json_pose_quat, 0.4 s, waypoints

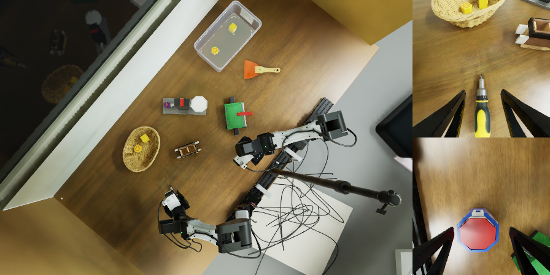R 172 36 79, 3 30 -95, 100 -7 1, 84. L 309 408 70, 63 -25 -73, -35 -94 2, 54. Camera 314 157 1424, 4 -5 -100, -77 -64 0
{"right": {"position": [0.172, 0.036, 0.079], "rotation": [0.100, -0.722, -0.675, -0.115], "gripper": 0.084}, "left": {"position": [0.309, 0.408, 0.070], "rotation": [0.074, 0.916, -0.162, 0.360], "gripper": 0.054}}

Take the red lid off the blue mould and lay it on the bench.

{"right": {"position": [0.166, 0.032, 0.067], "rotation": [0.090, -0.723, -0.678, -0.095]}, "left": {"position": [0.307, 0.413, 0.094], "rotation": [0.067, 0.912, -0.167, 0.370], "gripper": 0.055}}
